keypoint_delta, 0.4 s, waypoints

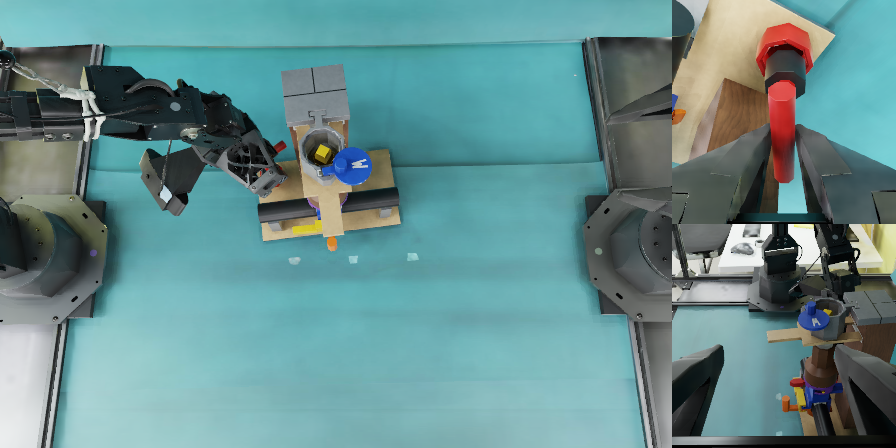R 226 381 160, -99 14 0, 0 1 100, 60. L -123 695 292, 23 96 16, -60 1 80, 11. Camera 784, -2 96 26, 100 2 0

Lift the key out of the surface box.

R500500500500500505500501496 L501508497506499491493500509
